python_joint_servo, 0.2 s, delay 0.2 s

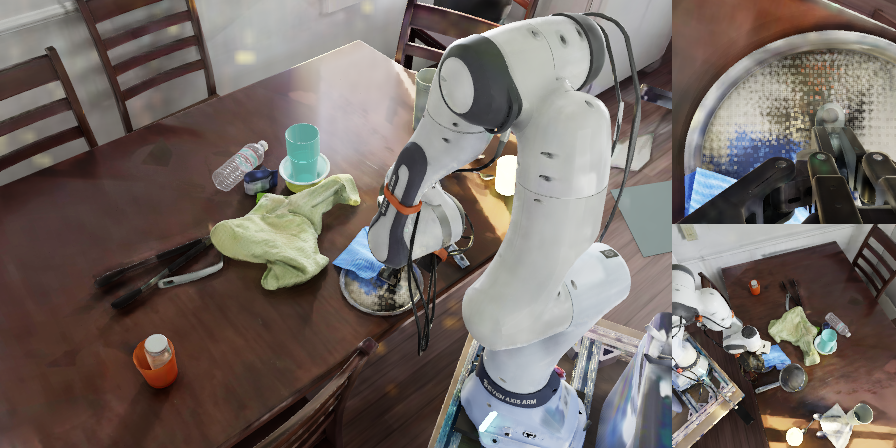R joints -42 15 5 -162 -1 177 -30, 285 -208 28, 0 0 -100, 9 100 0, 13. Camera 63 586 1060, 29 -63 -72, -90 -43 1
arm.servo_j([-0.731, 0.260, 0.089, -2.827, -0.015, 3.094, -0.525])
arm.gripper.move(0.013)

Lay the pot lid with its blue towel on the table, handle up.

arm.servo_j([-0.734, 0.258, 0.093, -2.828, -0.014, 3.095, -0.524])
arm.gripper.move(0.033)
